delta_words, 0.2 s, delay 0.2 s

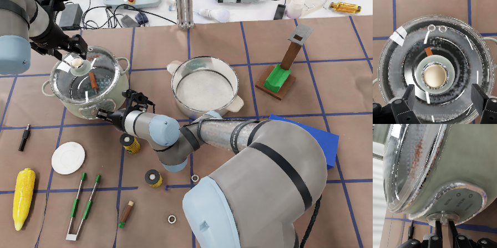R -321 711 362, -80 46 39, 53 84 10, 12. L -372 562 486, 0 97 24, 100 0 0, 70. Camera 800, -4 91 41, 100 5 0

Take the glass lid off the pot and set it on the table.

R left 2 up 5 tipaway 6 ccw 2 tipright 16 close 1 L left 9 down 14 away 17 tipaway 1
